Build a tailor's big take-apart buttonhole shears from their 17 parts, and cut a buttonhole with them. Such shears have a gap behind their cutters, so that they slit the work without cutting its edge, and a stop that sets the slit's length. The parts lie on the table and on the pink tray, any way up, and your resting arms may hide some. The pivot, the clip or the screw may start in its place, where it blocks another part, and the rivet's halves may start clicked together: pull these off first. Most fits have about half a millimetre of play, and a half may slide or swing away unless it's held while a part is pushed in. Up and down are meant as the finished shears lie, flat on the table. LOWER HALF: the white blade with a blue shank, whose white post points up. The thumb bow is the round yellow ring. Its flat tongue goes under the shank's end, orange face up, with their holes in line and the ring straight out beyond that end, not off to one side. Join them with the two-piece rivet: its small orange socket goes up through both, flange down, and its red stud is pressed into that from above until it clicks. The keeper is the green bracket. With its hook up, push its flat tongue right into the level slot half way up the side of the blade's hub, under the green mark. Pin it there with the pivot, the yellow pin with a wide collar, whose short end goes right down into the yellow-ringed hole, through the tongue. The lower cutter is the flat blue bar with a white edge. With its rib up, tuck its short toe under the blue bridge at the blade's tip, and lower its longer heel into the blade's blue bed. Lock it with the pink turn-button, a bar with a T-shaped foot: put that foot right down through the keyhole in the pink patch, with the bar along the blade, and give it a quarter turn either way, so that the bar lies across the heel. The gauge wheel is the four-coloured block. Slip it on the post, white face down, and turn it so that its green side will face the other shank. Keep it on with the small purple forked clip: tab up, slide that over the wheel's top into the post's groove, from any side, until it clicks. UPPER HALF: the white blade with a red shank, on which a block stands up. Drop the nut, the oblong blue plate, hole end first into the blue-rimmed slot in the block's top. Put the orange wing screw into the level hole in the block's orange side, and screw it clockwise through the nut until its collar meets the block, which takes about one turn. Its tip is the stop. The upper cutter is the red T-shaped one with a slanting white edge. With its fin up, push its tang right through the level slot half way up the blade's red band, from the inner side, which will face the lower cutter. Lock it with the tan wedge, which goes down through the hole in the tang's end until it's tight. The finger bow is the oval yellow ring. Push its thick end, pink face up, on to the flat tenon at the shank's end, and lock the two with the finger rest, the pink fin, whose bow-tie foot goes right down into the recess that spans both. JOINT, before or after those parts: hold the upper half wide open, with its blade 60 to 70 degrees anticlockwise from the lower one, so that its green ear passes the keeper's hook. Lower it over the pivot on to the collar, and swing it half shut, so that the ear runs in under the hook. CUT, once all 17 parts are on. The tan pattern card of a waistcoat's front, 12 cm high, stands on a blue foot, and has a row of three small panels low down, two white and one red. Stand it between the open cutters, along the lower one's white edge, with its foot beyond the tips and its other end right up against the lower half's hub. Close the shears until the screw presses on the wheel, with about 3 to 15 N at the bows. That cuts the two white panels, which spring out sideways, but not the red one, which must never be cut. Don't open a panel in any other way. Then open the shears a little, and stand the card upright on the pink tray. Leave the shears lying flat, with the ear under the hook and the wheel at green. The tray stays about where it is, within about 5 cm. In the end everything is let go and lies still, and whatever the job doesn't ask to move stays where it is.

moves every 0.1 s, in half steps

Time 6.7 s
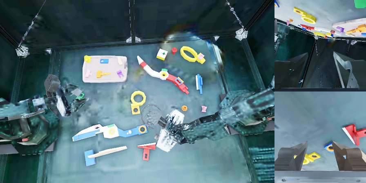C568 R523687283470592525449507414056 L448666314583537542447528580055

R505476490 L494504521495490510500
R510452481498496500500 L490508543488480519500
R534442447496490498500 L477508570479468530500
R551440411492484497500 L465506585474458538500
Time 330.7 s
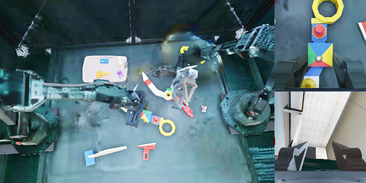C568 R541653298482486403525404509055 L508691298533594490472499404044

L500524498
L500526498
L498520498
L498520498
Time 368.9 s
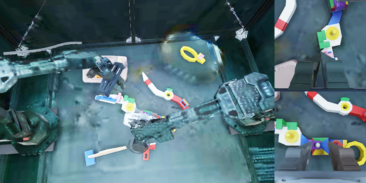C568 R510684299514586550598497478036 L483680324531594484458498409000

R484486502499500508500 L511482495
R482486500499500508500 L511482495
R484486500499500508500 L511482495
R484486502499500508500 L511482495
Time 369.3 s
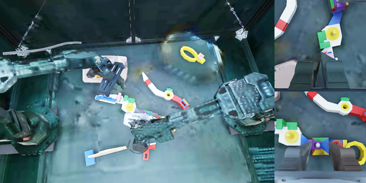C568 R510684299513586550598497478039 L483679324531594484458499409000

R484490502499500506500 L509484495
R486492503499500506500 L509484495
R484490502499500508500 L509486495
R484490502499500508500 L509486495
R486490501499500506500 L509486495
R486490501499500506500 L506488497
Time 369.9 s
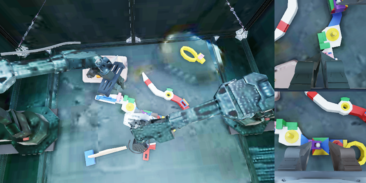C568 R509684299514586550598497478039 L484678324532594485458499409000

R486490501499500506500 L504492498
R486490503499500506500 L504494500
R484490500499500508500 L502496500
R484490502499500508500 L504496500
R486490503499500506500 L502496500
R486490501 L504496500
R486490501499500506500 L504496500
R484490502499500506500 L504496500
R484490502499500506500 L502496500
R486490501497500508500 L502496500
R486488501497500506500 L504496500
R486490501497500506500
R486488503499500508500
R486490503499500508500 L502498500
R479488504499500508500 L502498502
R475488506497500506500 L502498502
R475488506497500506500
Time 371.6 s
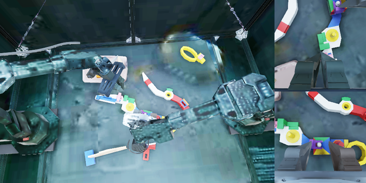C568 R509685299513586550598498478039 L484678324532593485458500409000

R473490509499502506500
R471488507499502508500
R475490509499500508500
R479488510497500508500
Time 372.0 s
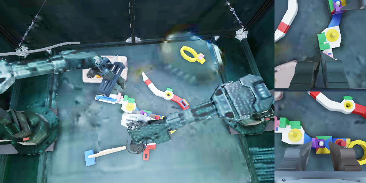C568 R507685299513585550598498478039 L484678324532593485458500409000

R481488510497500506500
R483488508499500506500
R483486510499502506500
R483486508499502506500
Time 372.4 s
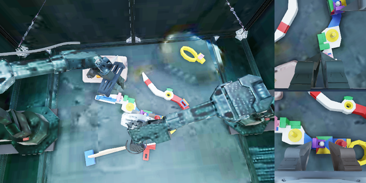C568 R507685299513585550598497478039 L484678324532593485458500409000

R483486508499500508500
R483486508497500508500
R483486506497500508500
R485486509499500506500
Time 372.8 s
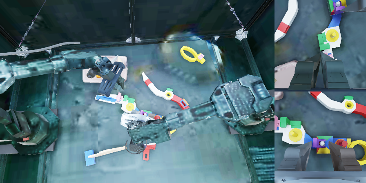C568 R507685299513586550598498478039 L484677324533593485458500409000

R485486509499500506500
R485486509499502506500
R485486509499502506500
R485486509499500508500
R483486508497500508500
R485486507497500508500
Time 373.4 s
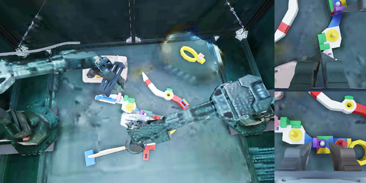C568 R507685299513586550598498479039 L484677324533593485458500409000

R485484509499500506500
R487486509499500506500
R485488512499500506500
R482492516499500506500
R482496516499502506500
R484502514499502506500
R485502512499502506500
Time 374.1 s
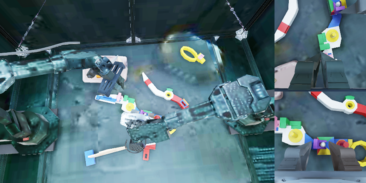C568 R506686300513586550598497478039 L484677324533593485458500409000

R485502511499500506500
R485506511499500506500
R487504511499502506500
R489500511499502506500
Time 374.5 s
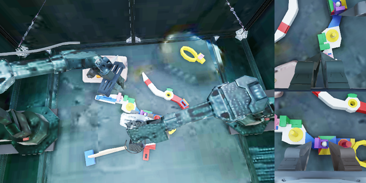C568 R506688300513586550598498479039 L484677324533593485458500409000

R491496511
R491494511
R491492511
R491492511
R491492511
R489490511
R489490511
R489490511
R489490511
R489490511
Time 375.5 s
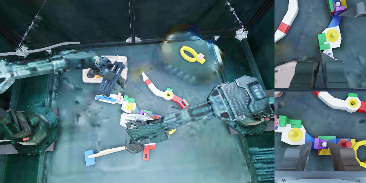C568 R506689300512586550598498479039 L484677324533593485458500409000

R491490509
R491490505
R494492501
R494492499
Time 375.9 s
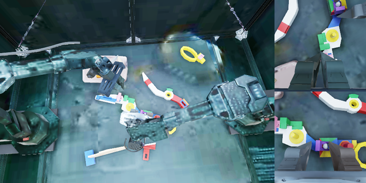C568 R505689301512586550598499478039 L484677324533593485458500409000

R494492499
R494492499
R494492499
R494492499
R494492499
R496492500
R496492500
R494492499
R498494496
R503496490
R505496490
R505496490
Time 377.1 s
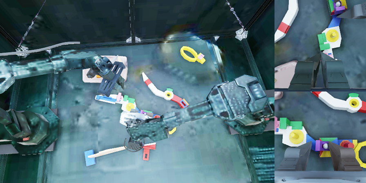C568 R505689301512586550597500477039 L484677324533593485458500409000

R505494490
R503494492
R503492492
R503492492
R503492494
R503492492
R503492494
R503492494
R503492492
R503492494
R503492492
R503492494
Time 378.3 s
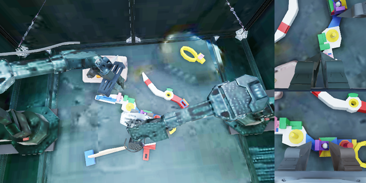C568 R505689301512586550597500477039 L484677324533593485458500409000

R503496494
R500498496
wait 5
R500502500
R502506500
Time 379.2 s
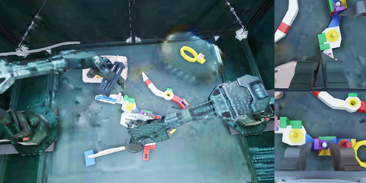C568 R506688300511586550598500478039 L484677324533593485458500409000

R502506500
R502504500
R500502500500500500494
R500502500500500500494
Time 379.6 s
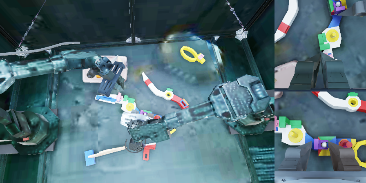C568 R506689300511586550598500478036 L484677324533593485458500409000

R500502500500500500488
R500502500500500500488
R500502500500500500488
R500502500500500500488
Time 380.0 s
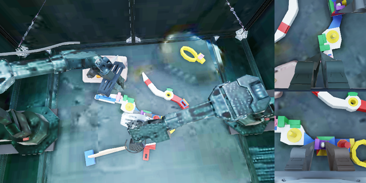C568 R506689300511586550598500478024 L484677324533593485458500409000

R500502500500500500488
R500502502500500500494
R500502500500500500494
R500502500500500500494
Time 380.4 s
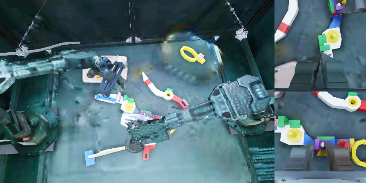C568 R506689300511586550598500478023 L484677324533593485458500409000

R500502502500500500504
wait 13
R500500502500500500514
R502500500498500500514
R500500502500500500510
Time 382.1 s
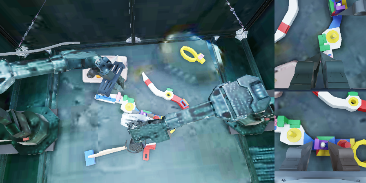C568 R506689300511586550598500478035 L484677324533593485458500409000

hold
R498474502
R498450500
R499434494501506512500
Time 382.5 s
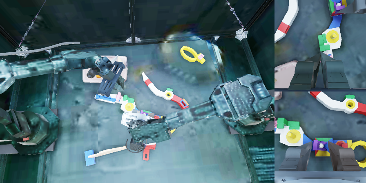C568 R507686300512586550597500477036 L484677324533593485458500409000

R497428488504514522500
R502444464507530547500
R508466446509540565500
R509484431502542577500
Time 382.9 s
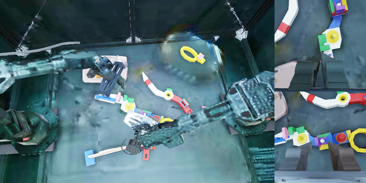C568 R508678295497584554585531458036 L484677324533593485458500409000

R511492429496542580500
R511496431486540579500
R511500431478538578500
R511504431466536573493
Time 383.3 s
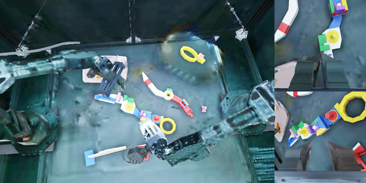C568 R510678284473580553551559437036 L484677324533593485458500409000

R514508427459532570493
R514512425447532565495
R514514423440530560500
R514522425433528547500
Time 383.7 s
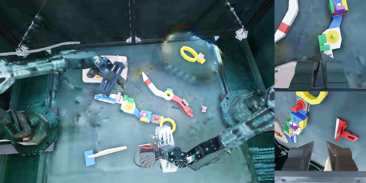C568 R512681270447577535503543410030 L484677324533593485458500409000

R514528427430524539500
R510538445445516525500
R508546461465508512500
R504534480483502504500
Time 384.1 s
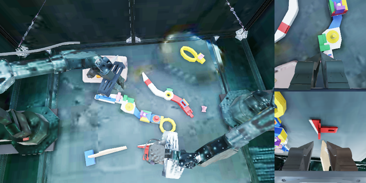C568 R514685262438576518487513402030 L484677324533593485458500409000

R503524490
R500518496
R502518498
R502518498
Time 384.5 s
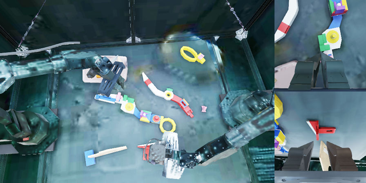C568 R514686261437576516487509401030 L484677324533593485458500409000

R502518498
R502518498
R502518498
R500516498
R500516498
R500512498
R500510498
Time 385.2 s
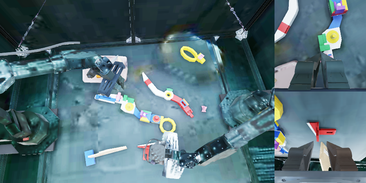C568 R514687261437576516487510401030 L484677324533593485458500409000

R500510498
R500506498
R500502496
R500502496
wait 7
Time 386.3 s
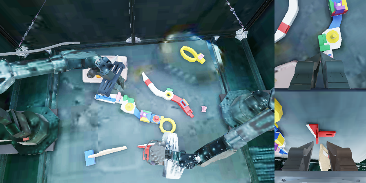C568 R514688261438577516488511401030 L484677324533593485458500409000

R491506509
R486512517
R484516522
R485514525
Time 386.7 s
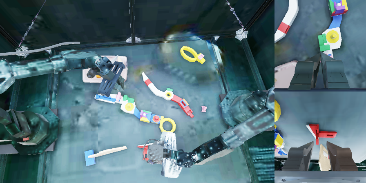C568 R513690262437576515488510401030 L484677324533593485458500409000

R492516519
R497518512
R501520510
R501522512
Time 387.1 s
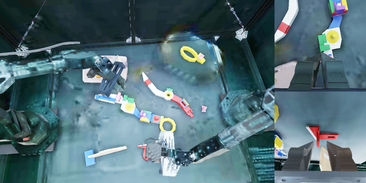C568 R512692262437576515488510401030 L484677324533593485458500409000

R503522512
R503516512
R505510513
R505508513
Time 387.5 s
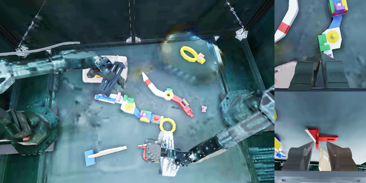C568 R511694262437576515489510401030 L484677324533593485458500409000

R505506513
R505506513
R505506513
R505506513
R503504510
R503504510
R503504510
R503504510
R503504510
R501502508
R503502508
R501502508
R501502508
R501502508
R501502508
R503502506
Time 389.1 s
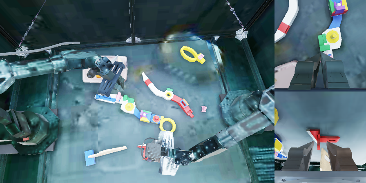C568 R512694263437576515488510401030 L484677324533593485458500409000

R503502506
R502502504
hold
hold
R500500502502500500471
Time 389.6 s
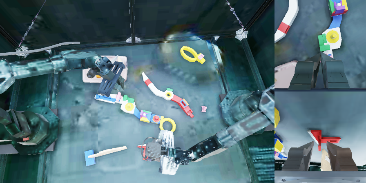C568 R512694263438577516488510401023 L484677324533593485458500409000

R500500500502500500471
R500500500500500500484
hold
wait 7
R500472502
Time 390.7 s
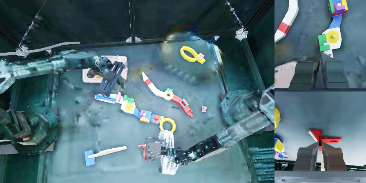C568 R512694264438577516488511401006 L484677324533593485458500409000

R499444506
R504410537498512504496
R507388567495522506496
R512390598493530505496
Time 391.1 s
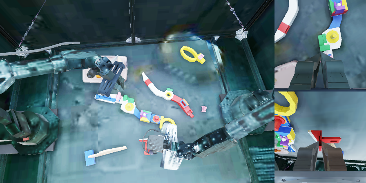C568 R514681271439577520482511402006 L484677324533593485458500409000

R520404617494534503496
R525424631494536503496
R526436635496538504496
R528456640496538504496
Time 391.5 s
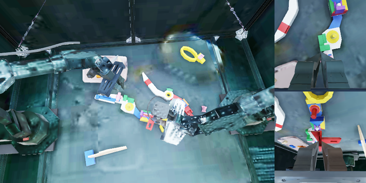C568 R518669293444577531461508408006 L484677324533593485458500409000

R530470642496538504496
R529488646496538504496
R527500644496538504496
R528520640498536504496
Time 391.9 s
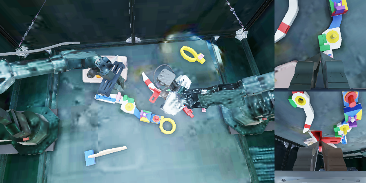C568 R523668319452577542440505420006 L484677324533593485458500409000

R526534637498534504496
R525554629498532504496 L518504516496506498500
R523574625498532502496 L535508532494512497500
R520590603498528500496 L559518552490520495500
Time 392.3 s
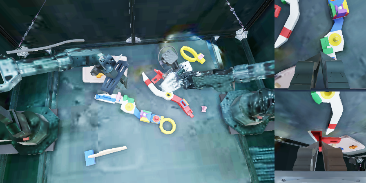C568 R528677342459576550424502436006 L489678326533592481452499412000

R515598584498522500496 L573522570491524493500
R509584549498512498496 L579528574489526489500
R506568521 L579528574489526487500
R501538506 L573532570489524487500
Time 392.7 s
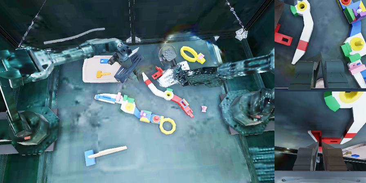C568 R530689350464577553418500443006 L501682336534589471439498420000

R500520500 L570536565489522485500
R502508500 L549544551493516487500
R502506500 L533550536495512491500
R502506500 L516546520496506496500
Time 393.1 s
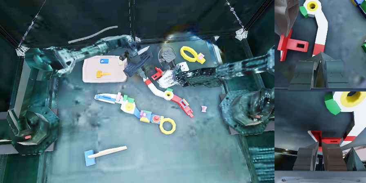C568 R530691350463577552419501441006 L511692344536585462430498429000

R502504500 L505540513
R502504500 L499530510
R502506500 L497524512
R502506500 L493518511
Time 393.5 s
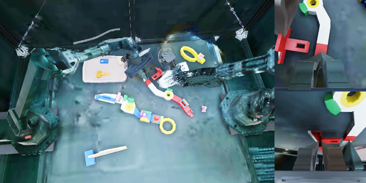C568 R530691350463577552419501441006 L512695345537584461429499430000

R502504498 L491518509
R502504500 L489518507
R502504500 L489518507
L489518507
L489516507
R502504500 L489516507
R502504500 L489516507
L489516507
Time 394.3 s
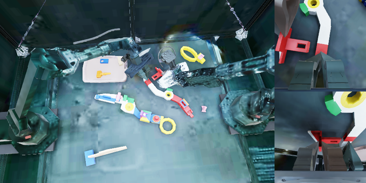C568 R530692350464577552419501441006 L512695345537584461429499430000

L489516507
L489516507
L489516507
L491516507
R500508498 L491516507
R498512498502502500496 L491516507
R498510498 L489516507
R498510496 L489518505
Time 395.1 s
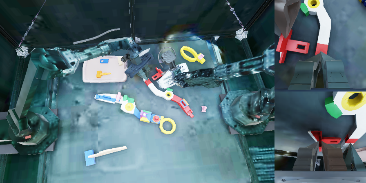C568 R530693350465577553418501443006 L512695345538584461429499430000

R499514494 L489516507
R501512494 L489516507
R499504494 L489516507
R498502496 L489516507
